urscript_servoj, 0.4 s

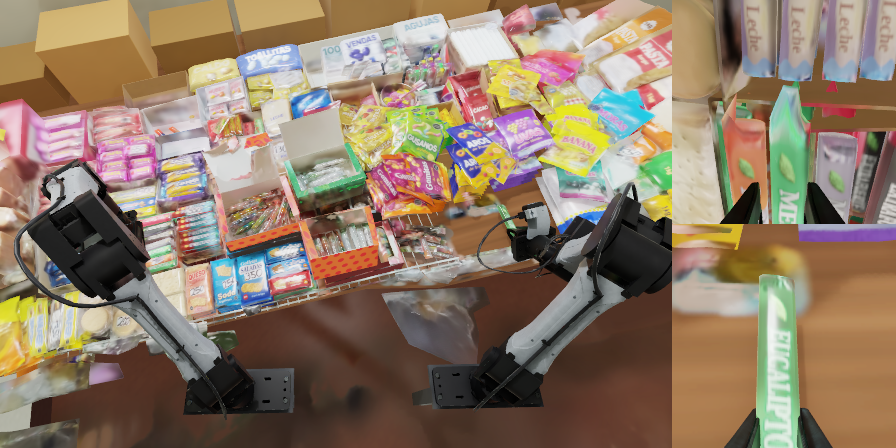R joints -40 128 46 27 -37 -42, 368 -415 29, 73 17 -66, 24 -97 2, 17. L joints 39 135 105 -72 -4 -69, 303 504 107, -20 -7 -98, 93 29 -22, 22. Camera -44 38 922, 45 1 -89, -2 -100 -2
servoj([-0.6919, 2.2300, 0.8003, 0.4699, -0.6408, -0.7402]) # right
rq_move(210) # right
servoj([0.6873, 2.3576, 1.8408, -1.2563, -0.0734, -1.1982]) # left
rq_move(198) # left

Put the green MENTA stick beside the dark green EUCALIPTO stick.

servoj([-0.6898, 2.2811, 0.8041, 0.4598, -0.6363, -0.7439]) # right
rq_move(255) # right
servoj([0.7095, 2.3771, 1.8327, -1.2329, -0.0710, -1.1765]) # left
rq_move(200) # left
